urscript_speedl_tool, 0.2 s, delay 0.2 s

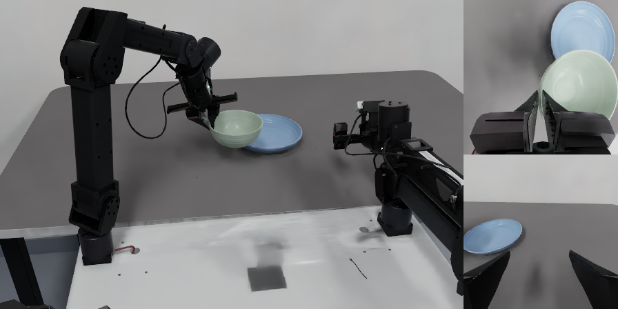R 296 545 995, -21 28 93, 98 2 22, 90. L -52 554 1027, 23 92 32, 97 -22 -6, 4. Camera 653, 0 53 85, 100 0 0

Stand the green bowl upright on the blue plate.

speedl(in_tool([0.000, 0.000, 0.000, 0.00, 0.00, 0.00]), a=5) # right
rq_move(0) # right
speedl(in_tool([0.099, 0.078, 0.057, 0.00, 0.00, 0.00]), a=5) # left
rq_move(255) # left
